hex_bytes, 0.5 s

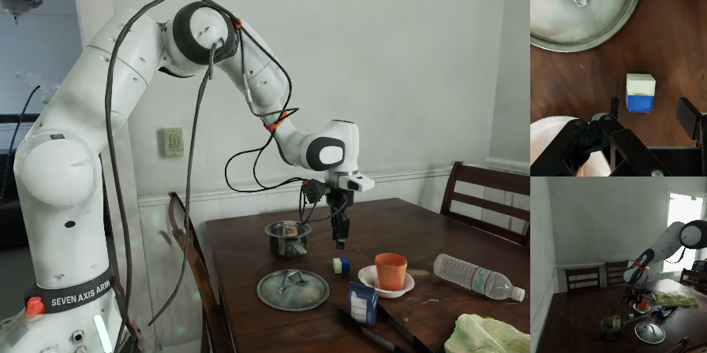R 196 389 849, -3 100 1, 3 0 100, 58. Camera 482, -1 21 98, 100 4 0

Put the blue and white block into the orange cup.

7F180080180E7F97FD57B
